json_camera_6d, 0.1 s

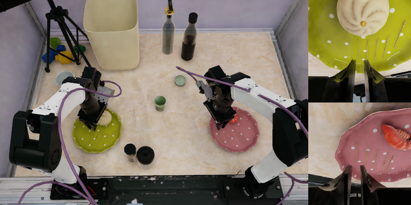R 249 86 960, 0 45 89, 90 -38 20, 12. L -234 90 969, 4 44 90, 91 36 -22, 11. Camera 953, -1 -48 -88
{"right": {"position": [0.249, 0.086, 0.960], "rotation": [-0.430, -0.805, 0.409, 0.903, -0.381, 0.199], "gripper": 0.012}, "left": {"position": [-0.234, 0.090, 0.969], "rotation": [0.423, -0.819, 0.387, 0.905, 0.363, -0.220], "gripper": 0.011}}

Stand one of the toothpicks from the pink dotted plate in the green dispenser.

{"right": {"position": [0.249, 0.086, 0.960], "rotation": [-0.431, -0.805, 0.408, 0.902, -0.382, 0.200], "gripper": 0.010}, "left": {"position": [-0.235, 0.088, 0.965], "rotation": [0.416, -0.822, 0.389, 0.909, 0.363, -0.205], "gripper": 0.010}}
